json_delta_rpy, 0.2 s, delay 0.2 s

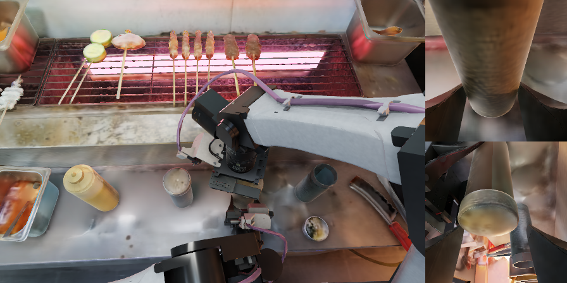R 248 -95 157, -1 -6 -100, 95 -30 1, 75. L 239 -84 29, 100 -2 -5, -2 -100 0, 58. Camera 59 9 708, 46 -2 -89, -2 -100 1

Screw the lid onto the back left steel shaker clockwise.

{"right": {"position": {"x": -0.4, "y": 3.2, "z": 0.9}, "rotation": {"roll": 0.5, "pitch": 0.1, "yaw": 1.2}}, "left": {"position": {"x": 0.0, "y": -0.4, "z": -0.1}, "grip": 0.51}}
